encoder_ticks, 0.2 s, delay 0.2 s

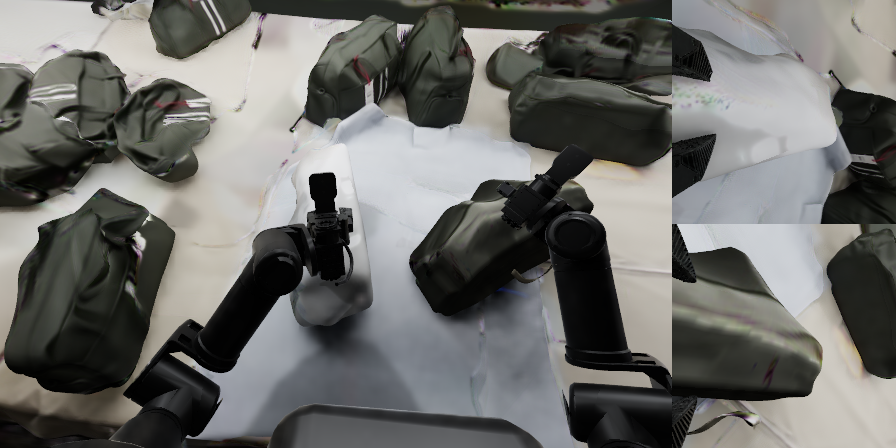R joints -36 -25 13 -85 -82 40 -82, 611 -385 291, 48 -47 -74, -69 -72 1, 95. L joints -23 14 -27 -109 73 48 75, 551 97 282, 73 9 -68, 18 -98 6, 43. Camera 143 36 957, 49 6 -87, 11 -99 0
1640,1762,2199,1086,1113,2498,1120,95,1783,2210,1739,808,2874,2594,2905,43

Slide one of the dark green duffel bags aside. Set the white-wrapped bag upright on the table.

1638,1764,2198,1085,1114,2500,1122,94,1764,2225,1684,839,2864,2559,2916,0
